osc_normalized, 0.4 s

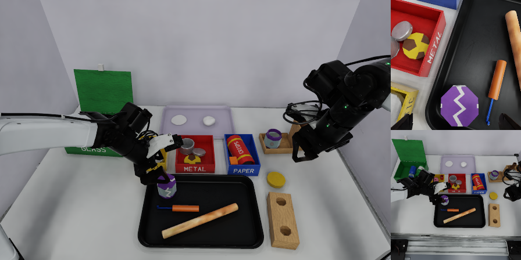R 251 -269 241, 23 12 -97, -46 89 0, 66. L 297 102 119, 19 -54 -82, -95 -30 -2, 86. Camera -169 5 677, 75 0 -66, 1 -100 1

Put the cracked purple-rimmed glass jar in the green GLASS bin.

[0.000, 0.000, 0.000, 0.000, 0.000, 0.000, -0.44, 0.002, 0.003, -0.034, 0.001, 0.018, 0.013, -0.83]
